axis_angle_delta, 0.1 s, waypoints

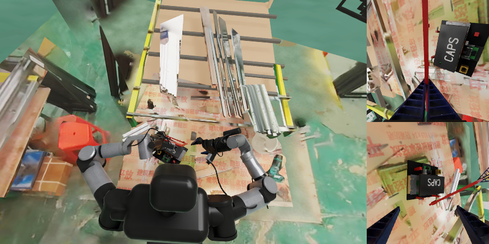R 358 -136 226, -6 72 -69, 31 67 67, 103. L 400 75 253, 41 -29 -87, -84 25 -48, 6. Camera 10 -49 1379, 42 1 -91, 5 -100 1

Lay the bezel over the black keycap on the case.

right position: 0.0 0.0 0.0; rotation: 0.43 0.82 -0.39 0.4; gripper: 10.3
left position: -0.2 -0.1 -4.2; rotation: 0.64 -0.27 -0.72 8.7; gripper: 0.0
